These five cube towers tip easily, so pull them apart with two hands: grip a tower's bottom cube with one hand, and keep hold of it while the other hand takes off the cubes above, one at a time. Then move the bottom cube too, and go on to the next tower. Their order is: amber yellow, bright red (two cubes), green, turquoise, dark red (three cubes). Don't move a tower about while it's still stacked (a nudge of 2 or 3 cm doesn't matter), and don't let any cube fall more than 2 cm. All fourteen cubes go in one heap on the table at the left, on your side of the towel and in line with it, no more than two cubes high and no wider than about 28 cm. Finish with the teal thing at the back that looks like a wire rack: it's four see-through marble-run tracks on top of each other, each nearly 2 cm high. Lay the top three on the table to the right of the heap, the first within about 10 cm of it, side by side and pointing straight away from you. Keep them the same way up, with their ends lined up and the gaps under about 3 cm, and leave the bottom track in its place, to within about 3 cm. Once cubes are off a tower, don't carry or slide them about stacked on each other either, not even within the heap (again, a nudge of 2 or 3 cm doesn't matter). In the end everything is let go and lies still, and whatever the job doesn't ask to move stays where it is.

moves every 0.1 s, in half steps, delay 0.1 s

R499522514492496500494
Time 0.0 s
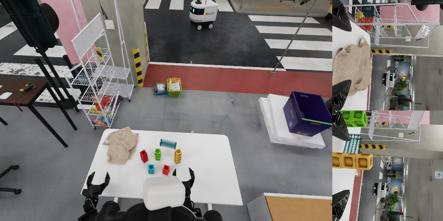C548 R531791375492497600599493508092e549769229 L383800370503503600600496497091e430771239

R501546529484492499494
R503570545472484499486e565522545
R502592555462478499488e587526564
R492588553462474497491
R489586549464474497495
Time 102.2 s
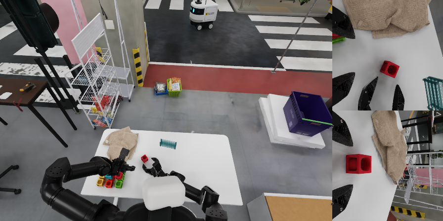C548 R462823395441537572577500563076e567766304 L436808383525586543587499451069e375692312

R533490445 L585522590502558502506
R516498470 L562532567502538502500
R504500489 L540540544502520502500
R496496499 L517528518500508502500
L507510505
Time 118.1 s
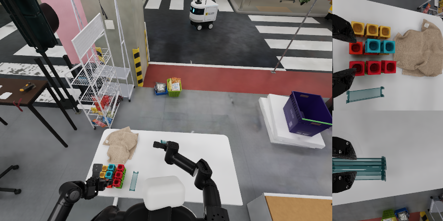C548 R504822431492583555520447583023e554740331 L401791347504586550600500492052e374732245

R504502501500500500477
R504502501500500500477
R504502501500500500484
R504502501
R504502501
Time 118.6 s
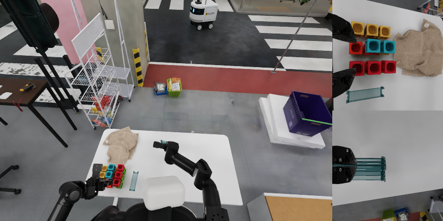C548 R504822431492583555520447583002e554740331 L401791347504586550600500492052e374732245

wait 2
R502482500
R502464500
R497450504
R493448503
R493468503
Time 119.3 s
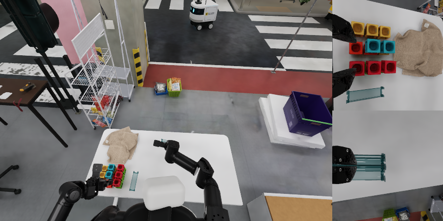C548 R505816431492583555520448583002e556739332 L401791347504586550600500492052e374732245

R495486503
R496496499
R496498499
R496498499
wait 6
R486498475500490500498
R471496452500480500498
R462500432500464500498
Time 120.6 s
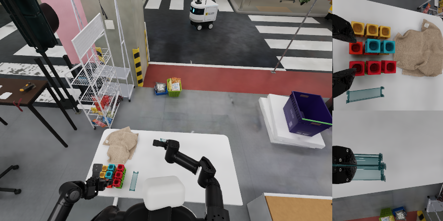C548 R503813428489583555516447583002e560737332 L401791347504586550600500492052e374732245

R458504423500450498498
R462506421500444498498
R462506423500444498498
R465506426502446498498
R463508426502446498498
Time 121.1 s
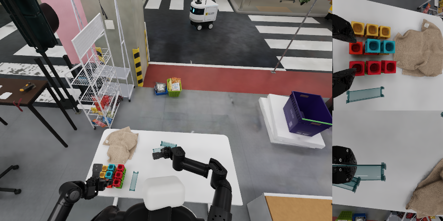C548 R490813409466583544478447582002e576736329 L401791347504586550600500492052e374732245

R463510426500446498498
R465510428500446498498
R467510430500446498498
R468512433500446498498
R466512434500446498498e484500507
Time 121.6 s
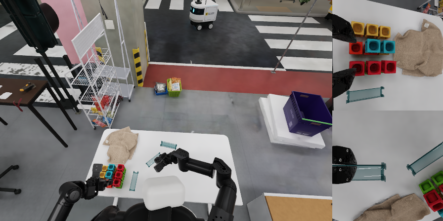C548 R479815388448583521440447560002e581732329 L401791347504586550600500492052e374732245

R462510434502446498498e471504511
R460510431500448500499
R460510431500448500499
R458514431502448498499
R453516426502450498499
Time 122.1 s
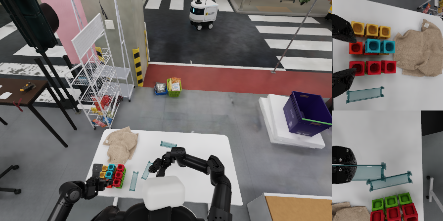C548 R468817368444583494419447524002e572732332 L401791347504586550600500492052e374732245

R447536427500468498499
R445554434500486500499
R464560454e467546483
R479554480e469542484
R491528502500502500514
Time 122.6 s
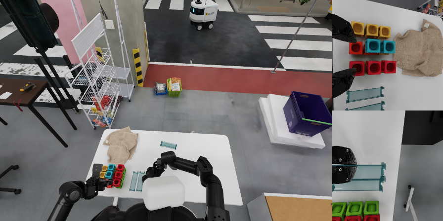C548 R457827354447583483416447506002e559736333 L401791347504586550600500492052e374732245

R494508499500502500514
R498500502500500500511
R500502500500500500505
hold
hold
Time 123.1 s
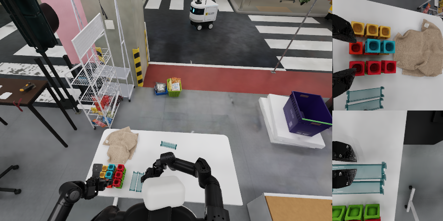C548 R456829354447583483415447507013e558738332 L401791347504586550600500492052e374732245

hold
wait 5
R515478509
R529458518
R547450550500512500505
R557454572500524500505
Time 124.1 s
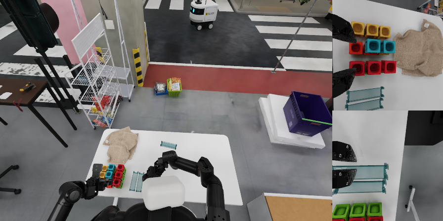C548 R460825356446583484416447508014e562737332 L401791347504586550600500492052e374732245

R560470579500540500508
R550478569502550500506
R545484553500552502508e568524464
R539484550498552502505e554526464
R540486555498552502507
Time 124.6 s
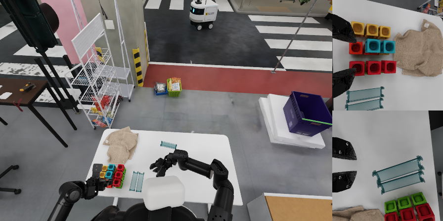C548 R474819376445583508426447541023e579736328 L401791347504586550600500492052e374732245

R540484555500552502506
R542488555500552502508
R538488554500552502506
R540486557498552502508
R538486556497552504506
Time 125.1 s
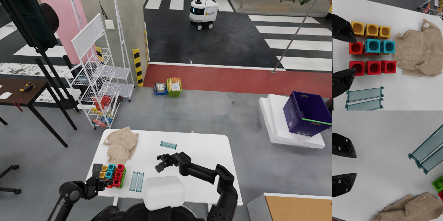C548 R487816393456583533454447572032e584741323 L401791347504586550600500492052e374732245

R536484558500552502508
R534486555500552502506
R532486557500552502508e450526505
R537490560500552502506e442522507
R537496564500550502507
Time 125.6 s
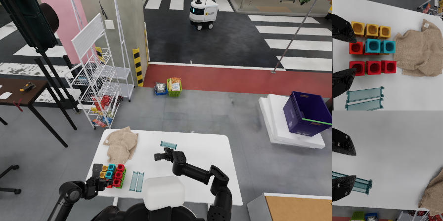C548 R500813409477583551494447585042e576745323 L401791347504586550600500492052e374732245

R540498569500550502505
R526512556500532502500
R510524541500516502500
R505522517498506500500
R498508502
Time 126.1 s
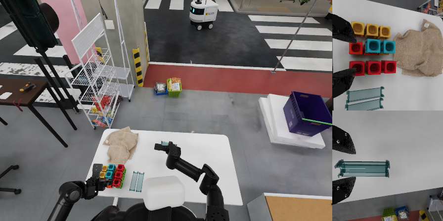C548 R508815423492583556520446582047e562747326 L401791347504586550600500492052e374732245

R494500499
R494500499
R494500497
R493500497
R494500499
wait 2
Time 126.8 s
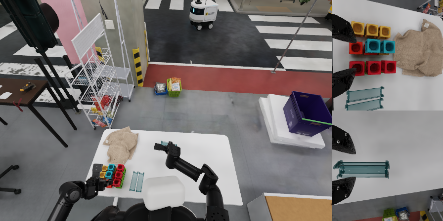C548 R507815423492583555520447582047e561747326 L401791347504586550600500492052e374732245

hold
hold
R498518512500502500486
R495536524500502500486
R499548528500502500479
R501550529498502500485
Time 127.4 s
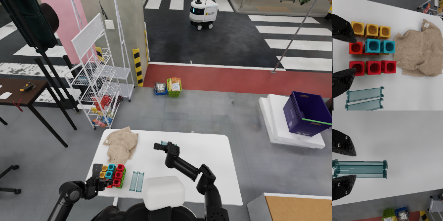C548 R506820427492583556520447582036e558747326 L401791347504586550600500492052e374732245

R502538521498502500488
R503524517500502500494
R504512511
R503504505
R500498502500500500477
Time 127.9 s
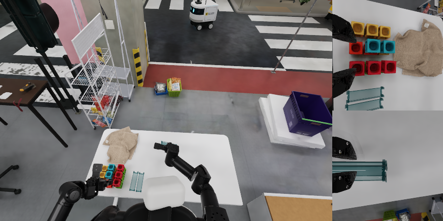C548 R506827431492583555520447582023e551747327 L401791347504586550600500492052e374732245

R500498502500500500477
R500500500500500500483
hold
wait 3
R500482500
R500464500
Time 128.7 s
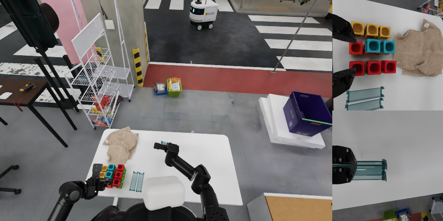C548 R506827430492583555520447583003e551747327 L401791347504586550600500492052e374732245

R499450504e526478515
R501450506e526476515
R502466509
R499486504
hold
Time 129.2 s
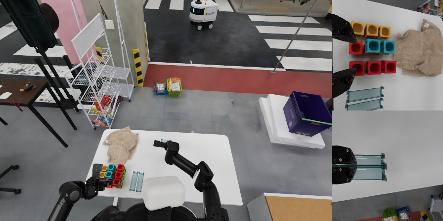C548 R505818431492583555520447582003e555743329 L401791347504586550600500492052e374732245

hold
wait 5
R488498477500490500498
R475496452500480500498
R464498432500462500498
R461500425500448500498
